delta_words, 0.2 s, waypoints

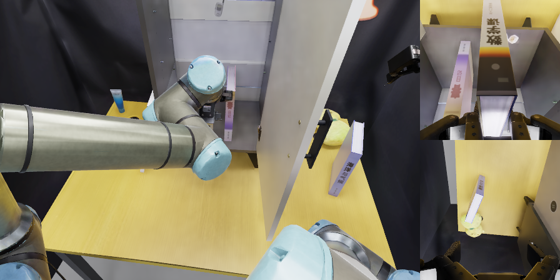R 421 328 486, 1 87 49, -100 1 2, 87. L -4 526 675, 1 73 68, -100 -2 4, 31. Camera 908, 0 73 69, 100 0 0

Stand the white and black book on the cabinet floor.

L right 5 down 3 away 101 tipaway 1 cw 2 tipright 1 close 31
